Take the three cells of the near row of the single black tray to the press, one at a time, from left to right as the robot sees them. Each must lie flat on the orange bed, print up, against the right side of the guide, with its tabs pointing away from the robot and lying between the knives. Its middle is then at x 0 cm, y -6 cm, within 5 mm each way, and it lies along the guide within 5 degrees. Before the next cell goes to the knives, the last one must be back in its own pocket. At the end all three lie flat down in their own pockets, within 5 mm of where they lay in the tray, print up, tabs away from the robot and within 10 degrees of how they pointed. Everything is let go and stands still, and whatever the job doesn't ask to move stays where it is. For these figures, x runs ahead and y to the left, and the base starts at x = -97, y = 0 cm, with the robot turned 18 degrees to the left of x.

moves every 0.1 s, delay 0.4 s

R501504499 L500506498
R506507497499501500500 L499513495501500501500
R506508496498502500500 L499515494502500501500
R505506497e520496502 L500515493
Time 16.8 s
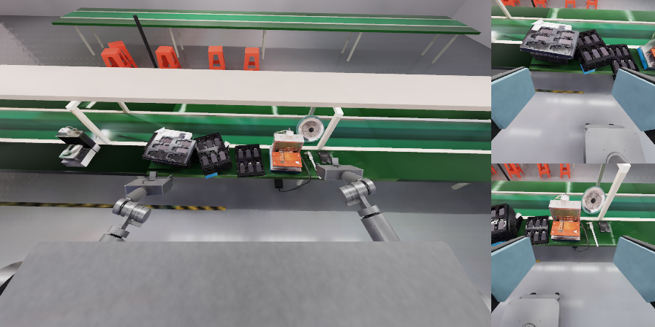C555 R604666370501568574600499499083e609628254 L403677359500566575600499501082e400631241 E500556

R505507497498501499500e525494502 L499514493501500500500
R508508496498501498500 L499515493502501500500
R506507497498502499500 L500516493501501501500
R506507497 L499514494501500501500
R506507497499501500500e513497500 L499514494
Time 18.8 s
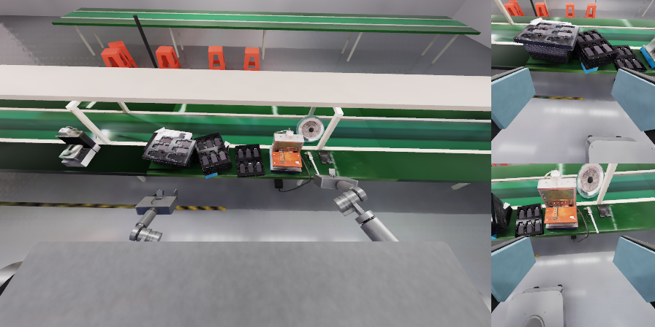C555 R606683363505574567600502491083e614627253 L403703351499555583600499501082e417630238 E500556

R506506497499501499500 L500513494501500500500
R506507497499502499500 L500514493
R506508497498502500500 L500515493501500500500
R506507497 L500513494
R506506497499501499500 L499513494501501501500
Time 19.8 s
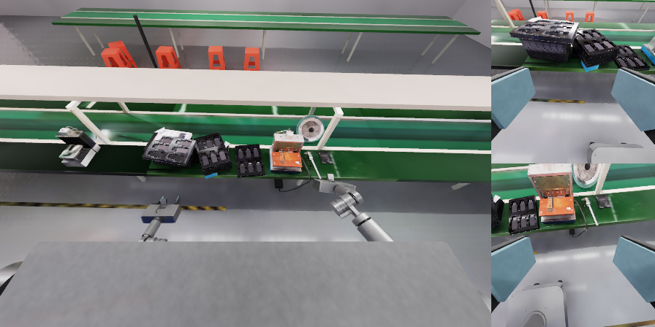C555 R607692360507578562599502487083e612628252 L404716347500548588600499500082e418629250 E500556

R507507496498501499500 L500513494
R506504498 L500509497501502501500
R505503499499501500500 L502507495500502501500e480506495
R505501499 L503506493e485504497
R505499500 L505505494
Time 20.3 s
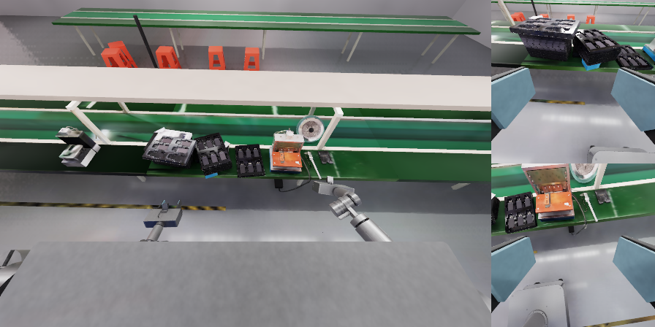C555 R609696358508579560599502485083e611628252 L403721347499546589600499502082e410627262 E500556

R506499500 L500503496e495501500
R505499500 L500502496
R505499500 L500502496
R505499500 L500502496
R503499501 L500502497
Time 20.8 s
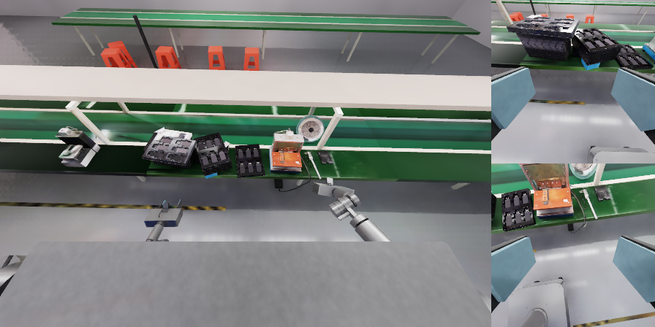C555 R609697357508580559599502484083e611628252 L404722346500546589600499501082e406628263 E500556

R502500500 L500501498
hold
hold
hold
hold
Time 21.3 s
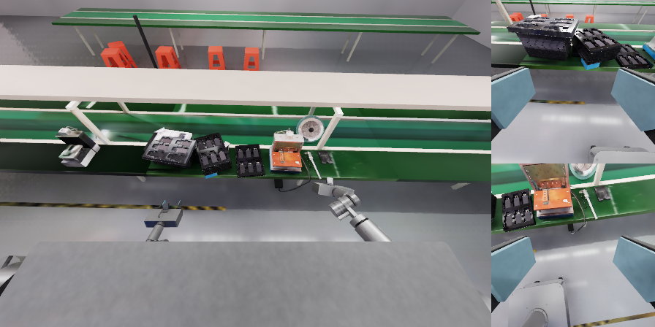C555 R609697358508580559599502484083e611628253 L404723346500546589600499500082e406628263 E500556

R501503499499501500500 L500504497499500500500
R501503499 L500504497
hold
hold
hold
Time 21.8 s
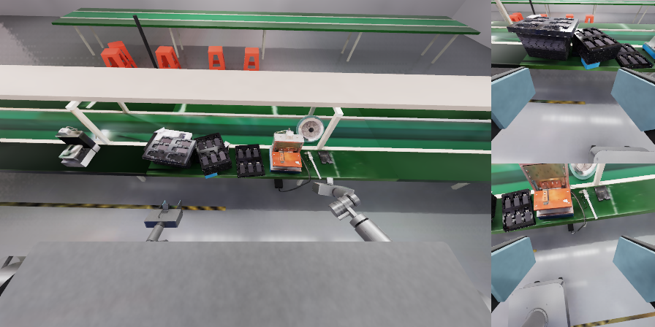C555 R609697358508580559599502484083e611628253 L404723345500547588600499501082e406628262 E500556

hold
R501504498 L500503498499500500500
R501504498 L500503498
hold
hold
hold
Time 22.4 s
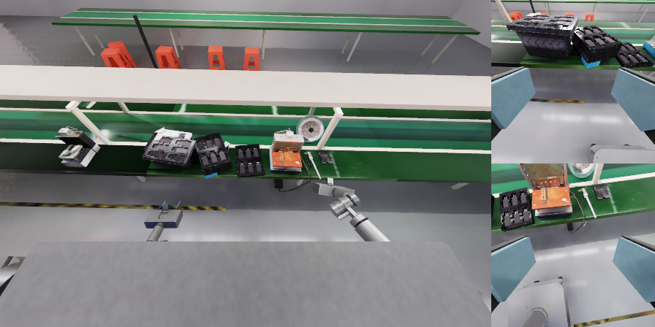C555 R610698357509581559599502483083e611628253 L403724344500548588600500501082e405628263 E500556

hold
R500501500 L500502500
R500502500 L500504499
R501504498499501500500 L500508498502500500500
R501507497 L500512497503500500500
R501511498499501500500 L500517496503500500500
R501511497498502500500 L500516496
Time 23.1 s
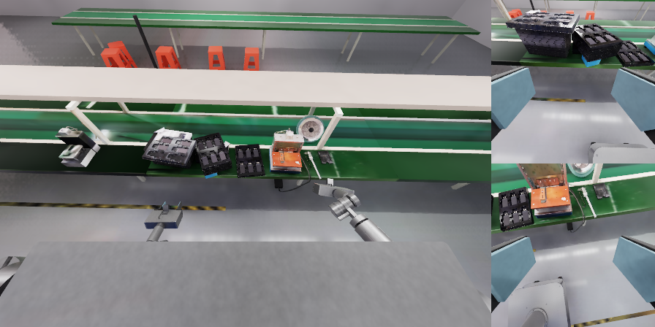C555 R610699357509581558599502483083e611628253 L403725344500549587600500501082e405629262 E500556

R501510498 L500515495502500499500
R501509497499501501500 L500514496
R501510497 L500516496502500500500
R501509498499501500500 L500514497
R501510497 L500515495502500500500
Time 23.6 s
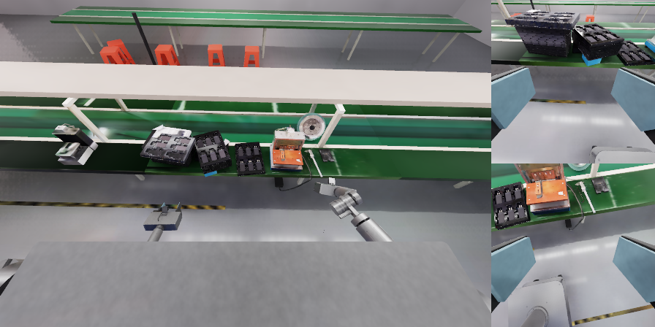C555 R608700350509582556598502481083e610634247 L401728335499544590600499502082e403635253 E500556

R501509497499501500500 L500514496
R501510497498501501500 L500516496501500500500
R501509498 L500514496502500500500
R502509498499501500500 L500515495502500500500
R501510497 L500515496502500500500
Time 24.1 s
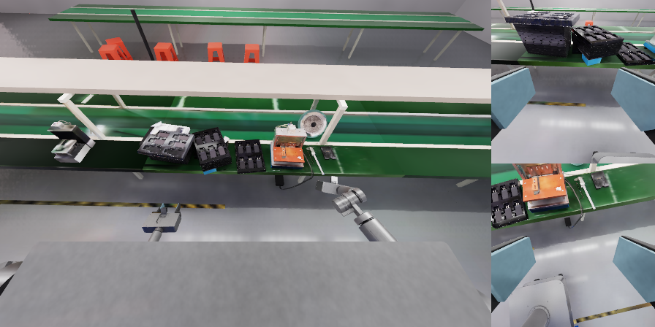C555 R606701349511584554598501478083e608638248 L399731336500541591600499501082e399640253 E500556

R501510498499501500500 L500515496502500500500
R501510497498502500500 L500515496502500500500
R501509498 L500515496502500500500
R501509498499501501500 L500515496502500500500
R501510497 L500515496502500499500
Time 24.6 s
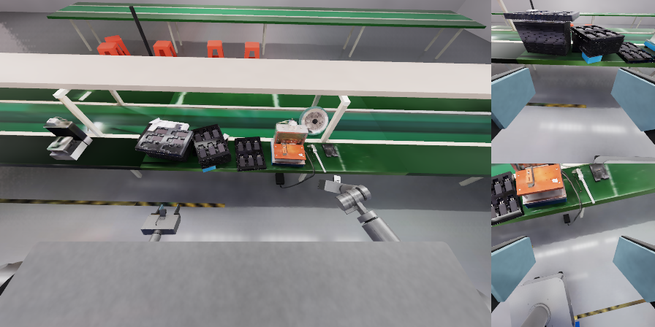C555 R607691348511585551597502476083e609633248 L399724335500537593600499500082e399636252 E500556

R501509498499501500500 L500515496502500499500
R502510498 L500515496502500500500
R501510498499501500500 L500515496502500500500
R501509497 L500515496
R501509498499501501500 L500515496502500500500
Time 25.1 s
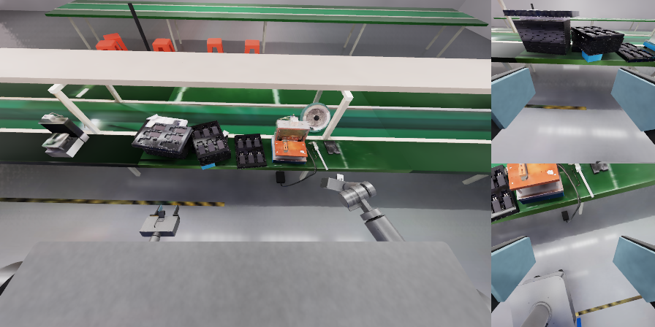C555 R612687348512587548596501473083e613633252 L403722335500532595600499500082e403636252 E500556

R501510498 L500515496503500500500e497522492
R501510498499501500500 L500516496
R501509498 L500515496502499500500
R501509498499501500500 L500514496
R501510498499502501500 L500515496502500500500
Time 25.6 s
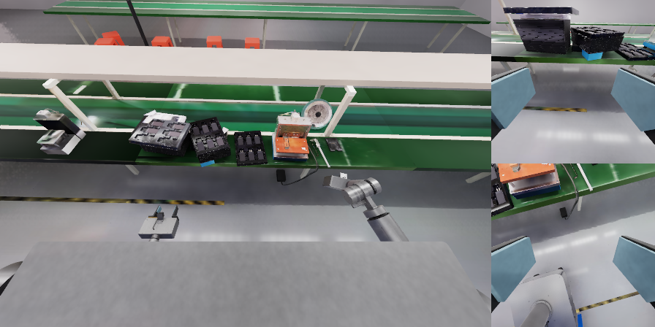C555 R611682344512588546596502472083e613633250 L401720329500528596600499501082e401637245 E500556

R501509498 L500514496
R501510498499501500500 L500516495502500500500
R501509497 L500515496
R501510498499501500500 L500516496502500500500
R501510497498501500500 L500515496
